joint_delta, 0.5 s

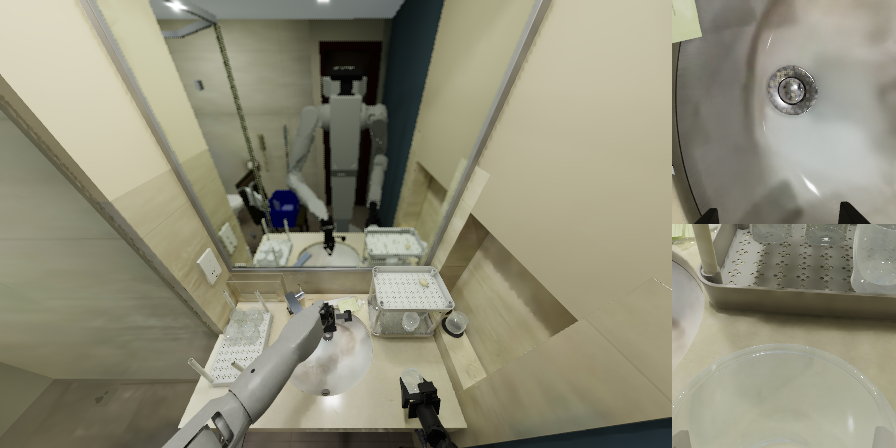R joints 35 -16 12 96 -12 8 -8, 346 -209 110, 91 9 -40, 10 -100 -1, 71. L joints 16 23 -43 -79 -45 34 55, 552 96 112, 26 -10 -96, -96 -9 -26, 48. Torso joints -47. Base. Camera 153 61 983, 79 1 -61, 0 -100 0

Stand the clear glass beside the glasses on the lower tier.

R500500500500500500500487 L500500500500500500500501 B525501500
